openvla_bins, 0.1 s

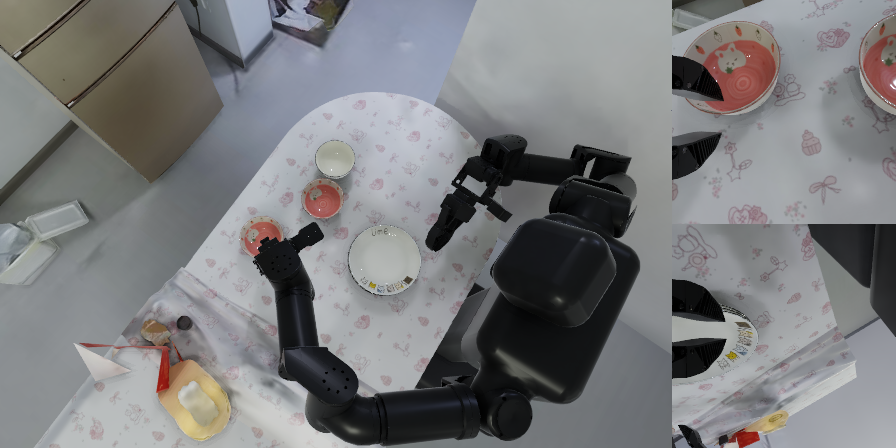R 263 57 1205, -51 83 24, -67 -20 -72, 16. L -175 89 1228, -19 7 98, 52 86 4, 31. Camera 1278, 0 -29 -96

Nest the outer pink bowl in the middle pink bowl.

128 128 128 128 128 128 49 127 128 130 128 128 127 87
